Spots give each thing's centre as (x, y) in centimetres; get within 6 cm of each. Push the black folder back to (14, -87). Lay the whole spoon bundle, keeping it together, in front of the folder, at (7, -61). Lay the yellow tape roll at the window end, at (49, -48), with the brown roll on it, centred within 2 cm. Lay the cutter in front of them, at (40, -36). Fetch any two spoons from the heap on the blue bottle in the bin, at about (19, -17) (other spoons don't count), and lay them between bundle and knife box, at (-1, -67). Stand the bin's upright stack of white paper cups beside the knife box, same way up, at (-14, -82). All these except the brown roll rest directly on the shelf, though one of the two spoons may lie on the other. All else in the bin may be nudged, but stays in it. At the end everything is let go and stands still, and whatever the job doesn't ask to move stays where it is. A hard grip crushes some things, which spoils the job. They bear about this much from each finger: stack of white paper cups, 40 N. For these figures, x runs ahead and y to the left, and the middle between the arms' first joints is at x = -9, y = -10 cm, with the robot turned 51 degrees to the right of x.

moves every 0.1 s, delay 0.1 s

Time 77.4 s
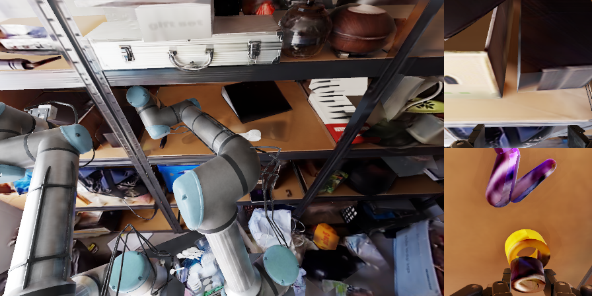C548 R421649448498574567400501497036 L362630374501588548600498500088

R500504501500500500520
R500502501500500500520
R500501500500500500520
R500501500
hold
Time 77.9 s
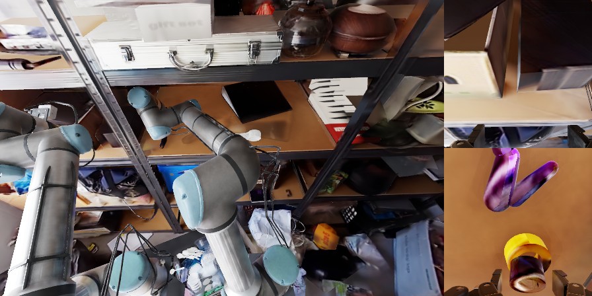C548 R421650448498574567400500497056 L362630374501588548600498500088

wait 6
R500496500
R500491500
R500487499502496501500
R500483498504492503500
R500481496506487504500
R501481494508482506500
R501481493510479506500
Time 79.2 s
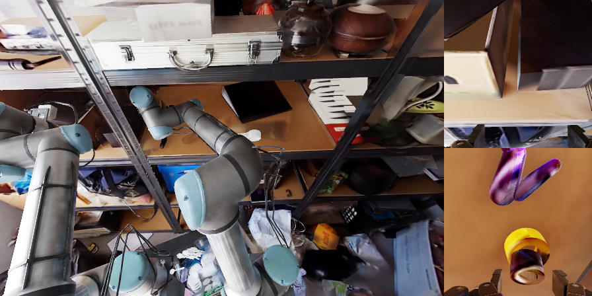C548 R421647447491572569401498490056 L362630374501588548600498500088

R502481492511477507500
R501484493509482505500
R501488495507488504500
R501492497504493502500
R500495498502497501500
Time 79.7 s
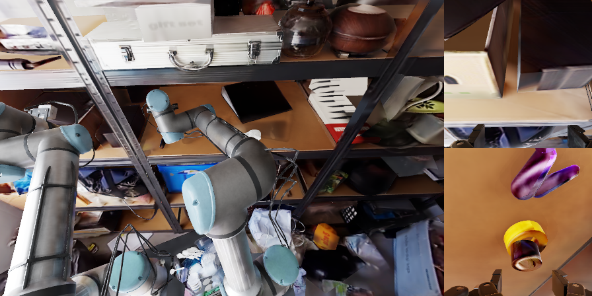C548 R422643446475566571404494472056 L362630374501588548600498500088

R500496499
R500497499
R500498499
hold
hold
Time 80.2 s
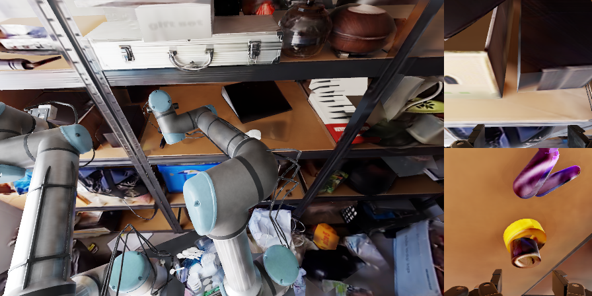C548 R422642445473565571405493470056 L362630374501588548600498500088

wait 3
R501499493499499500500
R502497473498496498500
R506495443495492495500
R510495407493487492500
R517498371490482490500
R515500390492484492500
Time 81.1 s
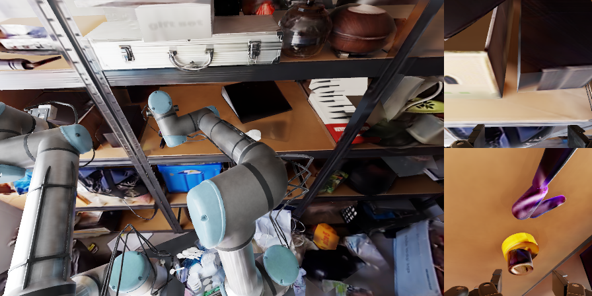C548 R424641434472568568406496465056 L362630374501588548600498500088

R523508369490481491500
R530519351489479490500
R526518378491483492500
R533529360489480491500
R525525397492485493500
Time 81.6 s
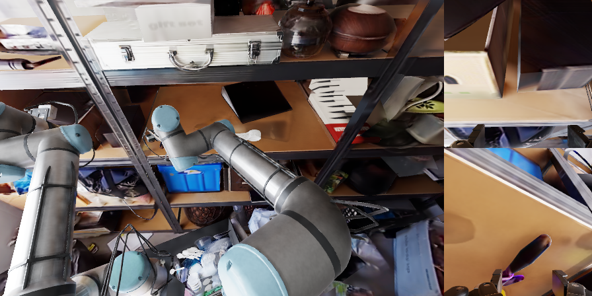C548 R432643394467577555415501448056 L362630374501588548600498500088

R532535382491483492500
R537545373490481492500
R530538398492485494500
R532543396492484494500
R530542408493486495500
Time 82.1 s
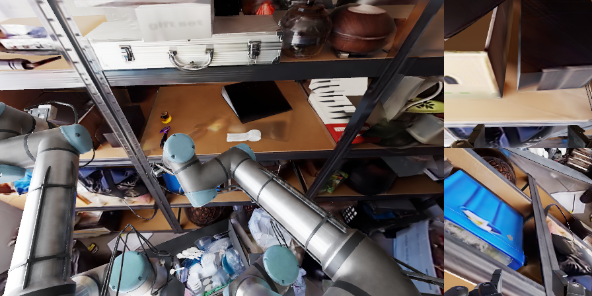C548 R444653360465584541425502434056 L362630374501588548600498500088

R525537425494488496500
R518527447496492497500
R511518468497495498500
R505510483499497499500
R502505492
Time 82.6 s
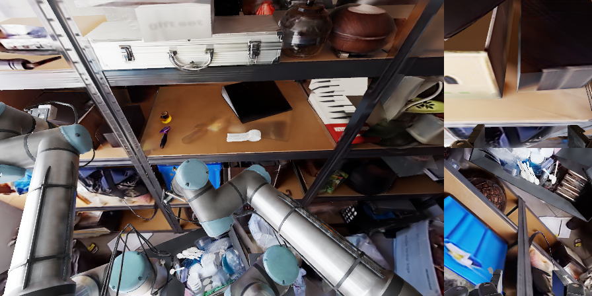C548 R451662340465587533433501426056 L362630374501588548600498500088

R501503496
R500502498
hold
hold
hold
